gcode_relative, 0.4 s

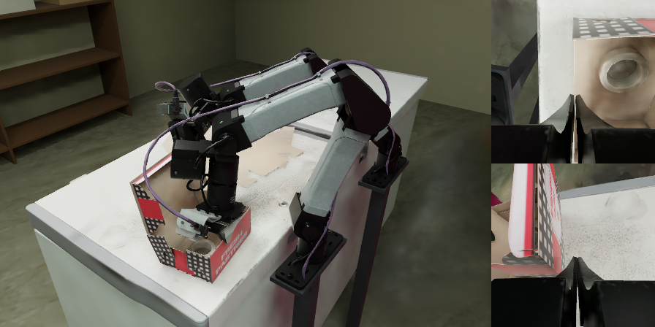R 347 285 140, -15 94 -31, 97 7 -25, 0. L 139 360 77, -6 25 -97, 98 18 -2, 2. Camera -284 844 651, 52 -68 -52, -80 -60 0

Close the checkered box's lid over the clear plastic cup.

T1 G91 G1 X-19.9 Y-3.8 Z1.7 A-0.3 B0.3 C-0.1 S0.0
T2 G91 G1 X0.0 Y0.0 Z0.0 A0.0 B0.0 C0.0 S0.0
